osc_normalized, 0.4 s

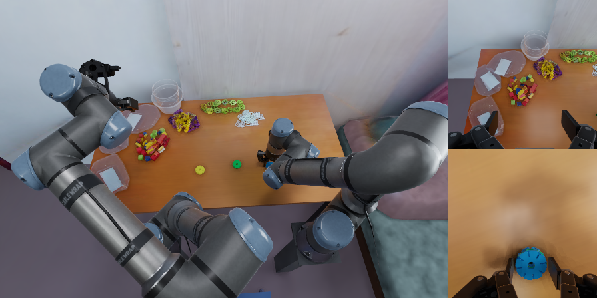R 349 -182 14, 0 0 -100, -34 -94 0, 52. L 372 361 442, 49 1 -87, 0 -100 -1, 87. Camera -177 48 1079, 51 -2 -86, -6 -100 -2

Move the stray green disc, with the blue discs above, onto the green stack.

[0.000, 0.002, 0.026, 0.000, 0.000, 0.000, -0.20, 0.000, 0.000, 0.000, 0.000, 0.000, 0.000, -1.00]
